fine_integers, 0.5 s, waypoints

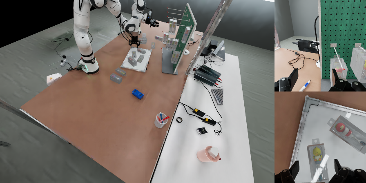R 257 -27 105, -3 7 -100, 86 50 0, 76. L 410 311 298, 91 33 -24, 33 -94 -4, 71. Camera 851 -1152 876, -24 55 -80, 88 47 6
25735,-2738,10524,-15360,-26686,-622,7630,41009,31058,29776,-22731,-3539,-17770,7138

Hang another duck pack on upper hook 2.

26250,-3477,9339,-14309,-27928,130,7594,41055,30950,29871,-22741,-3563,-17794,7169
